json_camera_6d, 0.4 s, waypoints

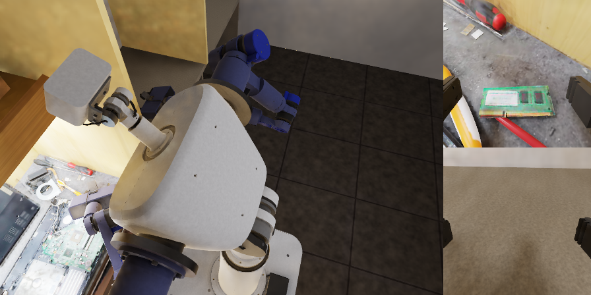R -355 -190 1316, -88 -4 48, 31 -80 51, 82. L -444 152 1109, -30 -23 93, 93 -30 23, 70. Camera 1058, 0 -55 -83
{"right": {"position": [-0.355, -0.190, 1.316], "rotation": [-0.360, -0.593, -0.720, 0.314, -0.804, 0.505], "gripper": 0.082}, "left": {"position": [-0.444, 0.152, 1.109], "rotation": [-0.227, -0.927, -0.300, 0.927, -0.300, 0.227], "gripper": 0.070}}

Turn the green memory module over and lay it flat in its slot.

{"right": {"position": [-0.355, -0.190, 1.316], "rotation": [-0.360, -0.591, -0.722, 0.314, -0.805, 0.503], "gripper": 0.082}, "left": {"position": [-0.442, 0.166, 1.133], "rotation": [-0.267, -0.929, -0.255, 0.915, -0.328, 0.235], "gripper": 0.071}}
